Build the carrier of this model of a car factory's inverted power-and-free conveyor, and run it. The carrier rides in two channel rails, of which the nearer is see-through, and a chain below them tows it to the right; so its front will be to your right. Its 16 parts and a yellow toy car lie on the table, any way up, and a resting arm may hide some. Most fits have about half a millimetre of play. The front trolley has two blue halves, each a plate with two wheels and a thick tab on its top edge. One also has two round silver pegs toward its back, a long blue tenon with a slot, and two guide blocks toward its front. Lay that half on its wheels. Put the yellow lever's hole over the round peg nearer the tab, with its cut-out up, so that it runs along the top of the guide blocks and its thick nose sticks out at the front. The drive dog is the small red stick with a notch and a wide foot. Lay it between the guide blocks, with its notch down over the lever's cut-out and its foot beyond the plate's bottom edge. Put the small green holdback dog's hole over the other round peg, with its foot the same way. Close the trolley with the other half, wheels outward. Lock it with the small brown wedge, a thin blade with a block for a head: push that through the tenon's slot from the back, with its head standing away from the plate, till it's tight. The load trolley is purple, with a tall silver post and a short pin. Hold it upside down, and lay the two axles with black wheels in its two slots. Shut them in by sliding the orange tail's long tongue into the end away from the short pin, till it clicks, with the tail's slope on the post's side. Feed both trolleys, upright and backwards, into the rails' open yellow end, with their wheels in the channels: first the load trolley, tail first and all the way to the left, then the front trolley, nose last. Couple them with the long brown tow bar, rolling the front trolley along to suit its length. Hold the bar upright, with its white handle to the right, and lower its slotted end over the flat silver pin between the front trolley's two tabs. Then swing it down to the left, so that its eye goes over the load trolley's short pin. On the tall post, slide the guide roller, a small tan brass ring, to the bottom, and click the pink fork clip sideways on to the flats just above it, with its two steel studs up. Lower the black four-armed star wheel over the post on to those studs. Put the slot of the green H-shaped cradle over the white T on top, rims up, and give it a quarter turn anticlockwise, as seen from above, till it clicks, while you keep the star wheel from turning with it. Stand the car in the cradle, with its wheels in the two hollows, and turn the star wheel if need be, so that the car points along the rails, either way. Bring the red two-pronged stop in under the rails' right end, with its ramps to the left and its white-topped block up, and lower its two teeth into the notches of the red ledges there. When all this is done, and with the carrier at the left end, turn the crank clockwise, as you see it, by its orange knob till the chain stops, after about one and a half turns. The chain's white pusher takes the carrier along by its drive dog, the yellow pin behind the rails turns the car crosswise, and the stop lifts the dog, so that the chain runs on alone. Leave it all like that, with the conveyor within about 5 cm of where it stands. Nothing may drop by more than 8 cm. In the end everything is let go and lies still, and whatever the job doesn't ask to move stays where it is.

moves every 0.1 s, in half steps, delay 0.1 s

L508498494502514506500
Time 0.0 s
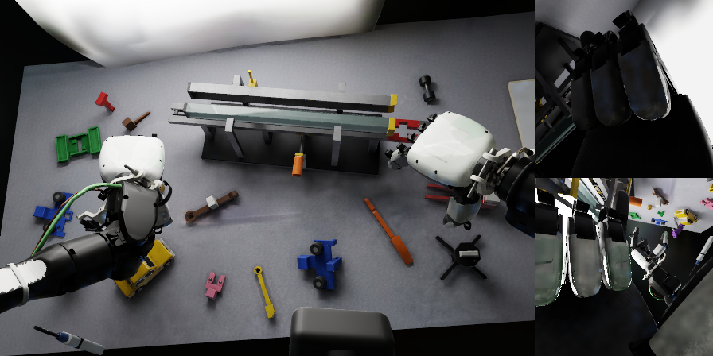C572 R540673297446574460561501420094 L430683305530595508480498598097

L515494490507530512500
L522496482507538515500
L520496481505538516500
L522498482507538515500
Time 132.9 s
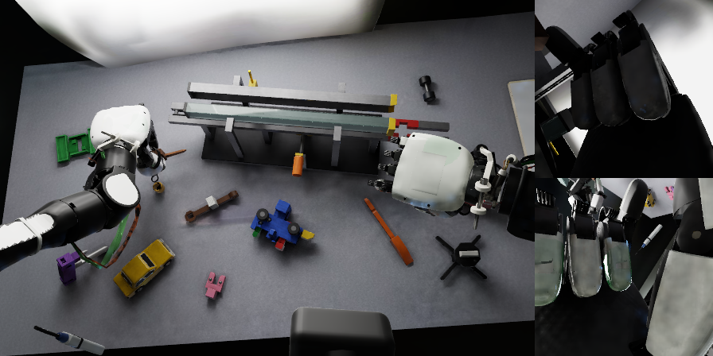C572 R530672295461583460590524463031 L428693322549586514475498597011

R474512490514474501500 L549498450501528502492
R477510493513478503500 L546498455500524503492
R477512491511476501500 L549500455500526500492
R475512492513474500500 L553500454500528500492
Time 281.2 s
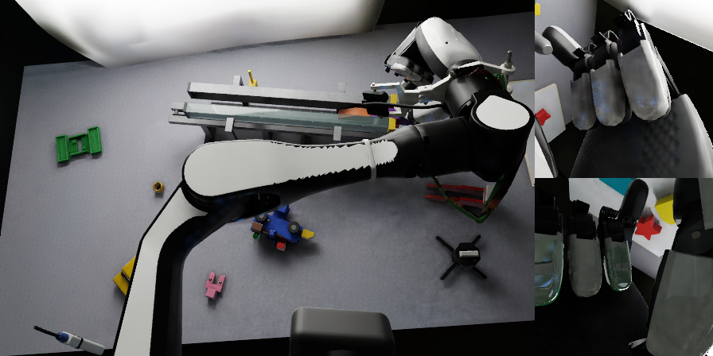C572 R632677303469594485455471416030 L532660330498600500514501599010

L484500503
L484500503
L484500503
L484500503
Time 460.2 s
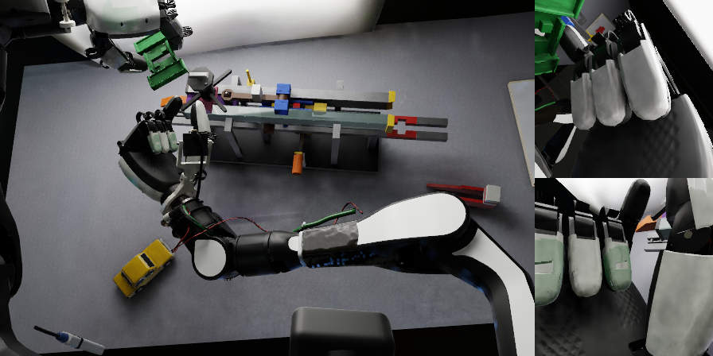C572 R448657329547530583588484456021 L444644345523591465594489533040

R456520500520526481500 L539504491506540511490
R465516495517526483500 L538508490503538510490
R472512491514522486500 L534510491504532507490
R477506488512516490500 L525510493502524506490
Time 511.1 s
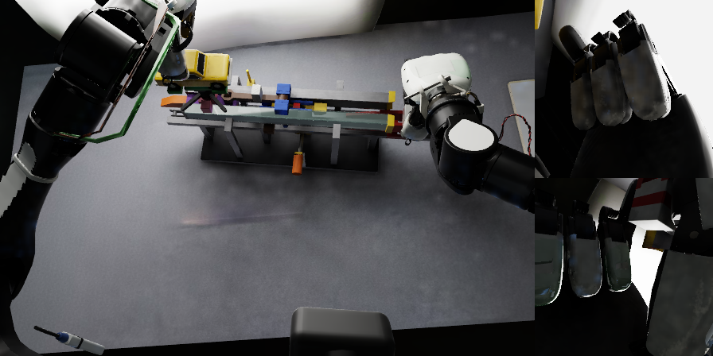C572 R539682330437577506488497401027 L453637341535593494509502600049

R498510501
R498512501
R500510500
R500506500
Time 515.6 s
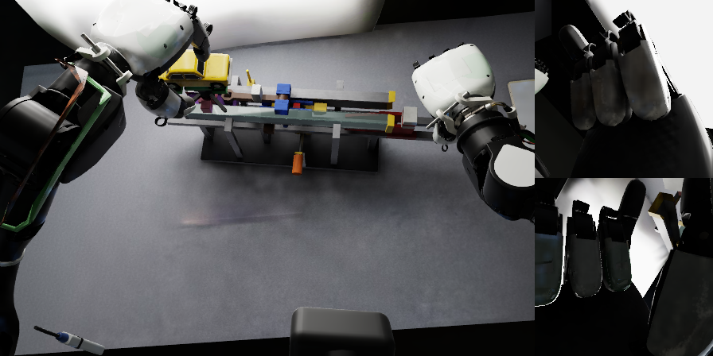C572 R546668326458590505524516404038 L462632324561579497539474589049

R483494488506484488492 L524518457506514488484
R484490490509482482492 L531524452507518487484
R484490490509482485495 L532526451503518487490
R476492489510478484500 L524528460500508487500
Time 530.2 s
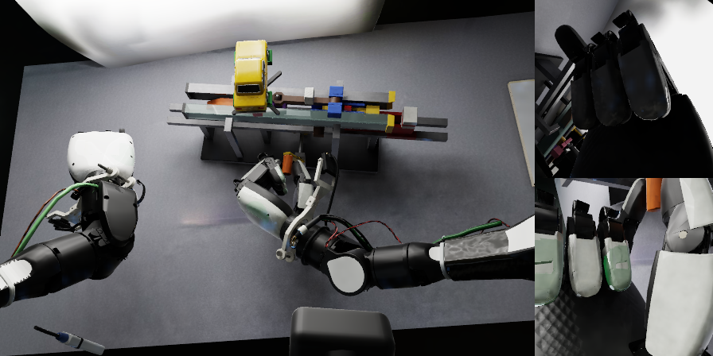C572 R487689313512587547598498479015 L417680307519597514475491596038

R516494497
R516496497
R517498496
R517498496
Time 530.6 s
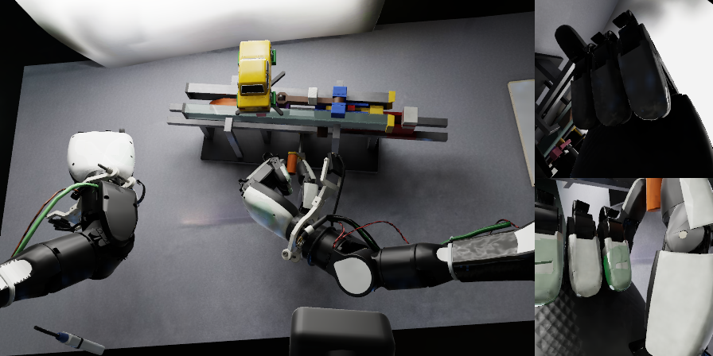C572 R489688313511587548598499479015 L417680307519597514475491596038

R515500496
R515502496
R516502497
R519504498
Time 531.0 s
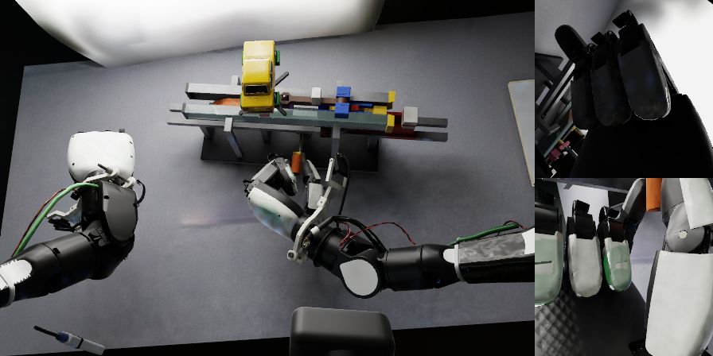C572 R491688313511587548598499480015 L417680307519597514475491596038

R520504496
R520504496
R522504498500502497490
R520508499
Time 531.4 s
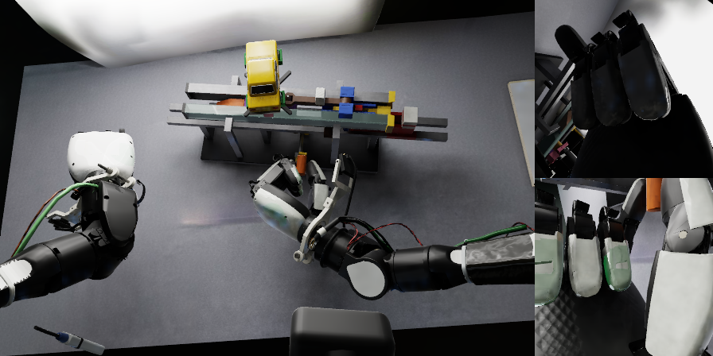C572 R493688313511587548598499480015 L417680307519597514475491596038

R519510498
R520510499
R520512499
R520512499
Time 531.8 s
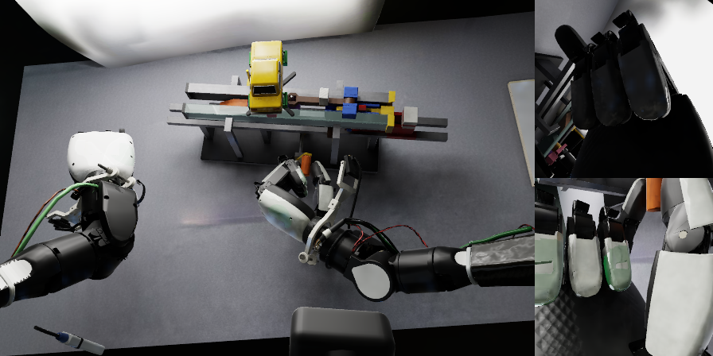C572 R495689313511586549598499480015 L417680307519597514475491596038

R520514499
R517512499
R516516500
R514518499
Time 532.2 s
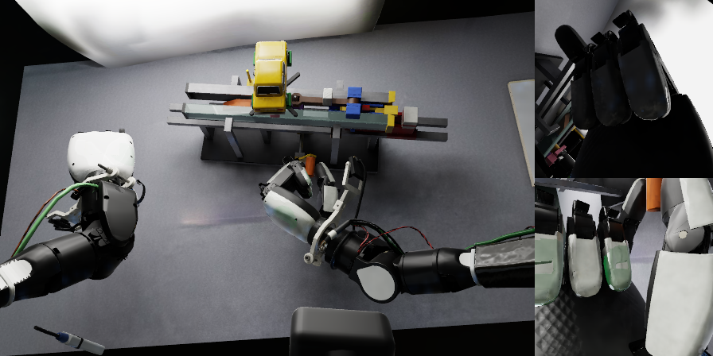C572 R497690312511586549598500480015 L417680307519597514475491596038

R513520497
R512522498
R510522500
R507518499
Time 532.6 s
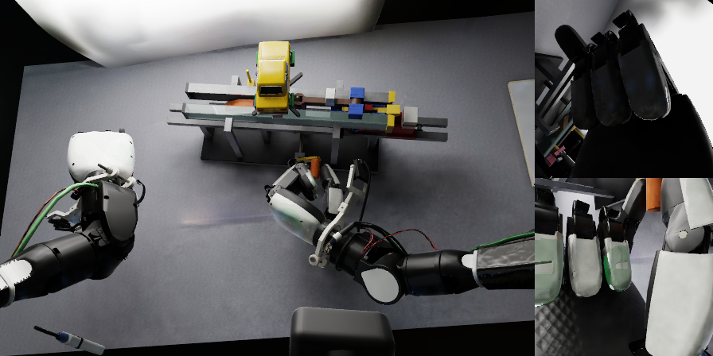C572 R499694312513586549598498479015 L417680307519597514475491596038

R503516497
R502514499
R500514500
R499516498
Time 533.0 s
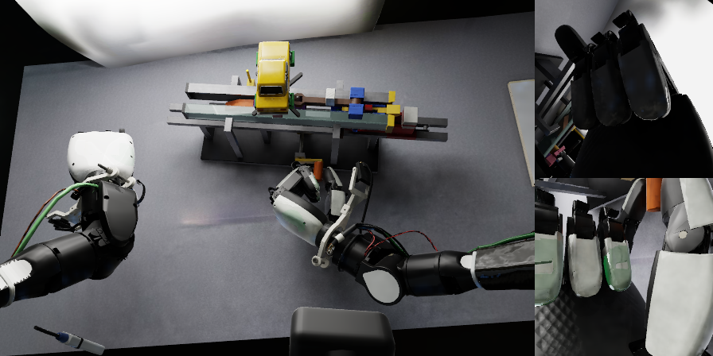C572 R500697312513586549598497479015 L417680307519597514475491596038

R499514498
R499512498
R497512497
R496512498
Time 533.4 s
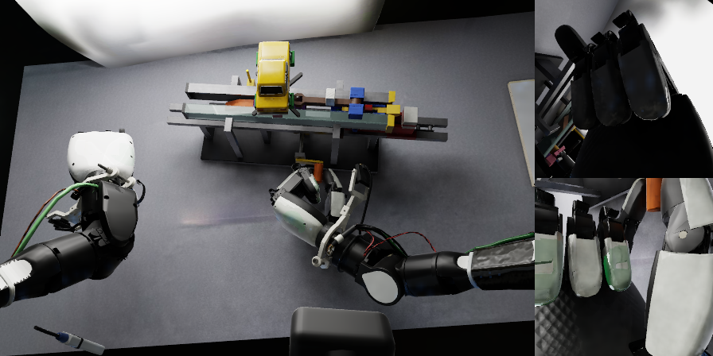C572 R500699312513587548598497479015 L417680307519597515475491596038

R494512499
R493514501
R492514499
R493512498
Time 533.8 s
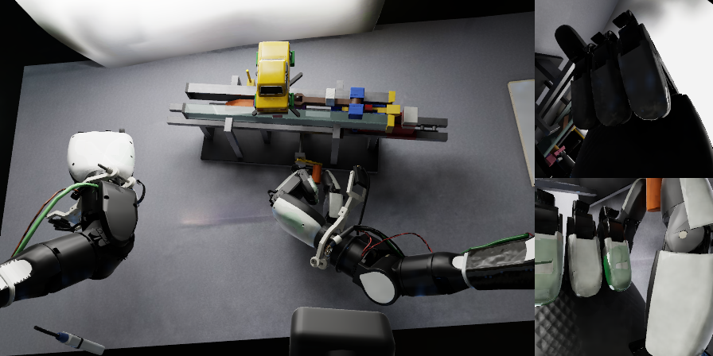C572 R499701312513587548598497479015 L417680307519597515475491596038

R492510499
R491508502
R490508500
R490508500
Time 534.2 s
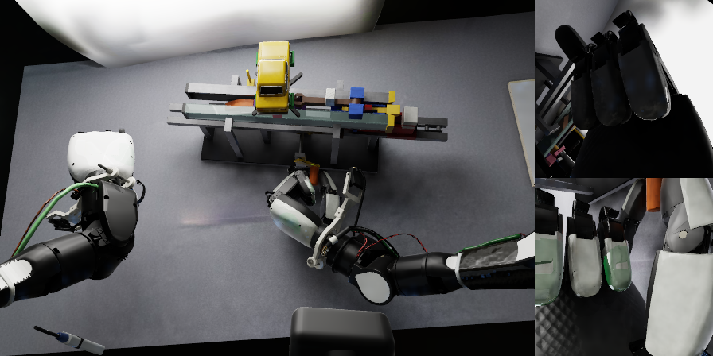C572 R498703312513587548598497479015 L417680307519597515475491596038

R488510502
R487506503
R487504503
R487500503
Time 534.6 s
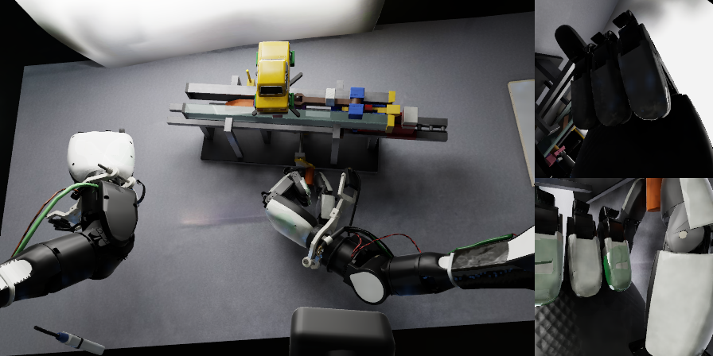C572 R496705313512587548598498479015 L417680307519597515475491596038

R488502502
R490504500
R490502500
R490502500
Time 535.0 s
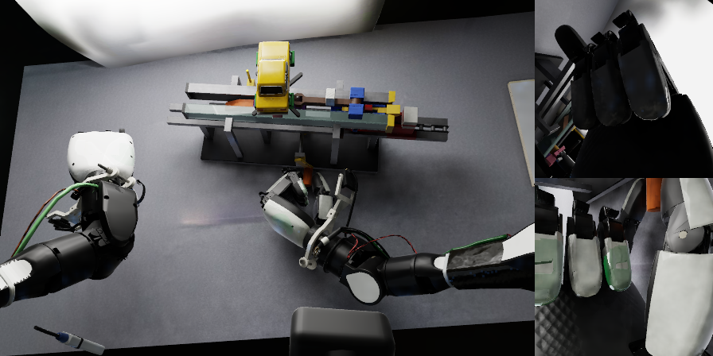C572 R495705313513586549598498478015 L417680307519597515475491596037

R490502500
R492502499
R500500500500500500490
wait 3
R496496498
R495492497503498500490
R495492497504498502520
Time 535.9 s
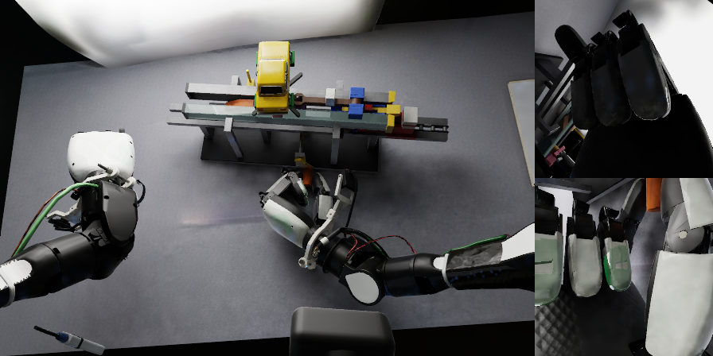C572 R495705313514586549597497478015 L417680307519597515475491596037

R496494498501500502520
R497494500503500500515
R497496500503498500510
R500496500503498500507
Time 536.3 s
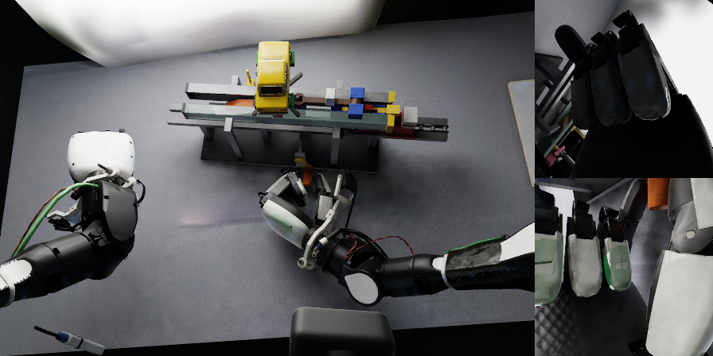C572 R494705312513586549598498478024 L417680307519597515475491596037

R500496500502500499505
R501498502500500500505
R500498500500500500505
R502488496
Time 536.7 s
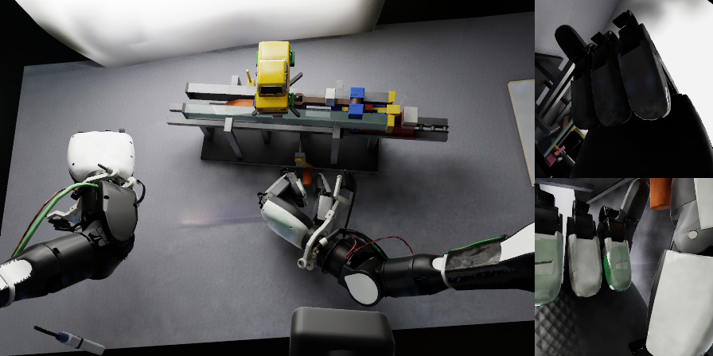C572 R494705312512586550598498479025 L417680307519597515475491596037

R504480492
R499462483
R495448475
R489432465
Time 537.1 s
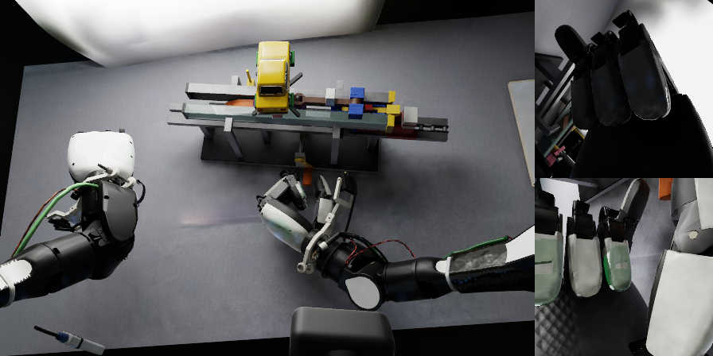C572 R494699309514586549598497478026 L417680307519597515475491596037

R487422459
R490446475
R494474489
R503494500
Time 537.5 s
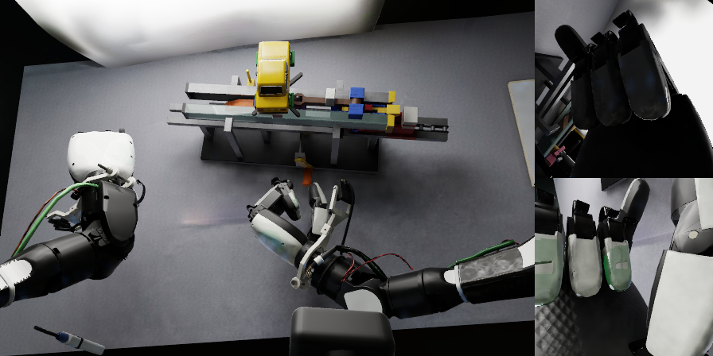C572 R492689304512586550598499479026 L417680307519597515475491596037

R504500502
hold
hold
hold
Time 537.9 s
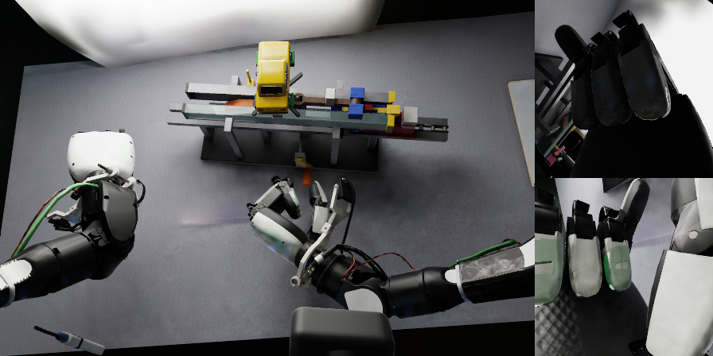C572 R492689304512586550598499479026 L417680307519597515475491596037

hold
hold
hold
hold
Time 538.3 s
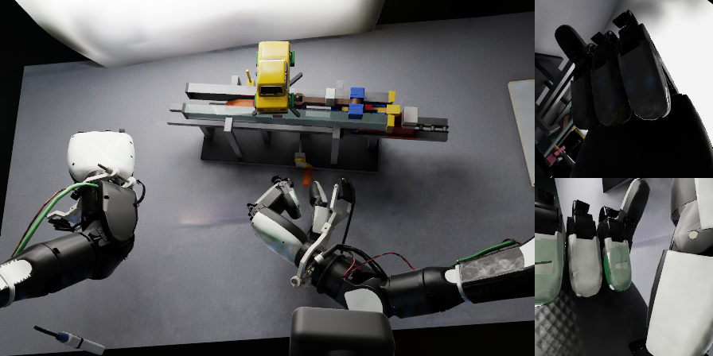C572 R492689304512586550598498479026 L417680307519597515475491596037

hold
hold
hold
hold
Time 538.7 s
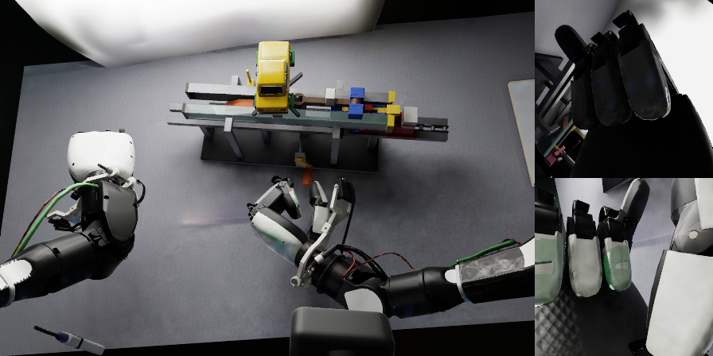C572 R492689304512586550598498479026 L417680307519597515475491596037

hold
hold
hold
hold
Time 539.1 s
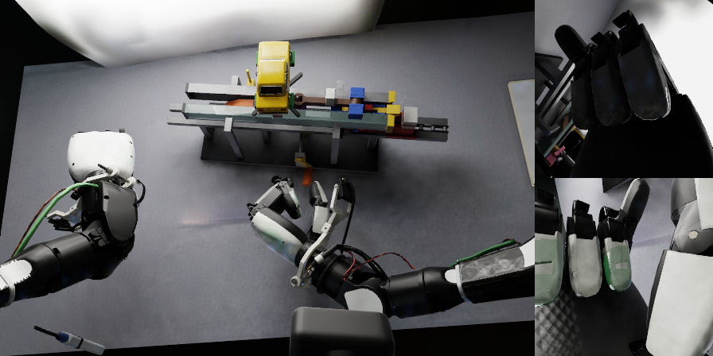C572 R492689304512586550598498479026 L417680307519597515475491596037

done
